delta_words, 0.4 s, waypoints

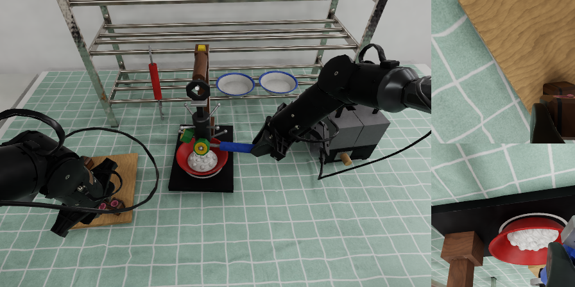R 88 420 389, -53 84 13, -25 0 -97, 20. L -227 454 273, -11 95 31, 45 -23 86, 27. Camera 528, 0 72 69, 100 1 0

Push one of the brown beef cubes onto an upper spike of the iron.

R close 20 L right 95 up 60 near 9 tipaway 14 cw 4 tipright 25 close 6
